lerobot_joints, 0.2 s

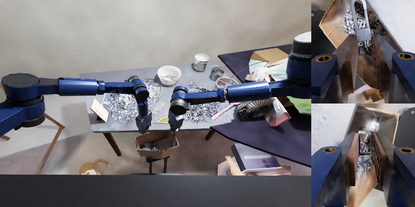R joints -16 83 -71 -101 -66 -36, 411 -103 29, 0 0 -100, -91 -41 0, 13. L joints 14 91 -50 93 -66 62, 401 62 26, 0 1 -100, 81 -58 -1, 13. Torso joints 135. Base. Camera 22 2 757, 63 0 -77, 0 -100 0
{"right_j1.pos": -16.3, "right_j2.pos": 82.6, "right_j3.pos": -70.8, "right_j4.pos": -101.1, "right_j5.pos": -66.0, "right_j6.pos": -36.5, "right_grip.pos": 17, "left_j1.pos": 13.5, "left_j2.pos": 90.7, "left_j3.pos": -49.8, "left_j4.pos": 93.0, "left_j5.pos": -66.2, "left_j6.pos": 62.1, "left_grip.pos": 17, "t1.pos": 134.7, "forward.pos": 0.0, "left.pos": 0.0, "turn_left.pos": 0.0}

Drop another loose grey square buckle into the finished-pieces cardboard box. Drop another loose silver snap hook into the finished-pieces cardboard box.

{"right_j1.pos": -16.9, "right_j2.pos": 82.6, "right_j3.pos": -71.9, "right_j4.pos": -102.2, "right_j5.pos": -66.0, "right_j6.pos": -35.2, "right_grip.pos": 0, "left_j1.pos": 13.8, "left_j2.pos": 91.8, "left_j3.pos": -49.9, "left_j4.pos": 93.7, "left_j5.pos": -66.1, "left_j6.pos": 60.7, "left_grip.pos": 0, "t1.pos": 134.7, "forward.pos": 0.0, "left.pos": 0.0, "turn_left.pos": 0.0}
